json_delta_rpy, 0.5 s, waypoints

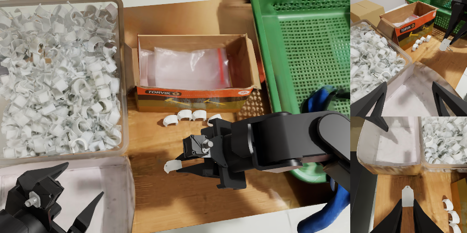R 469 -23 122, -1 72 -69, 100 0 -1, 15. L 449 139 142, 63 -59 -51, -69 -72 -1, 67. Camera 373 56 709, 29 -12 -95, -10 -99 9

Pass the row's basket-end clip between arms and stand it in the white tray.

{"right": {"position": {"x": 3.6, "y": -3.9, "z": 4.6}, "rotation": {"roll": -0.1, "pitch": -0.3, "yaw": -0.2}, "grip": 0.01}, "left": {"position": {"x": 13.1, "y": -46.6, "z": -4.8}, "rotation": {"roll": 3.6, "pitch": 3.9, "yaw": -20.5}, "grip": 0.52}}
